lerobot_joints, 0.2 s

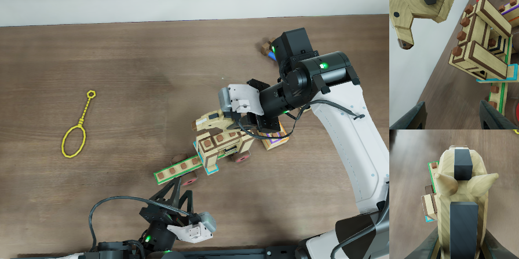R joints 14 95 95 -80 -42 -79, 287 -60 256, -4 68 -74, 99 11 4, 24. L joints -90 39 26 -20 -61 23, 151 53 212, 88 -39 -27, -44 -46 -77, 43. Camera 29 31 896, 35 -1 -94, -3 -100 0
{"right_j1.pos": 13.7, "right_j2.pos": 94.6, "right_j3.pos": 94.7, "right_j4.pos": -79.6, "right_j5.pos": -41.6, "right_j6.pos": -79.2, "right_grip.pos": 25, "left_j1.pos": -90.4, "left_j2.pos": 39.2, "left_j3.pos": 25.8, "left_j4.pos": -20.4, "left_j5.pos": -61.2, "left_j6.pos": 23.0, "left_grip.pos": 46}

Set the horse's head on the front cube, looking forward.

{"right_j1.pos": 18.2, "right_j2.pos": 99.7, "right_j3.pos": 99.2, "right_j4.pos": -84.6, "right_j5.pos": -44.6, "right_j6.pos": -85.2, "right_grip.pos": 0, "left_j1.pos": -90.2, "left_j2.pos": 38.4, "left_j3.pos": 24.6, "left_j4.pos": -19.9, "left_j5.pos": -61.4, "left_j6.pos": 23.3, "left_grip.pos": 45}
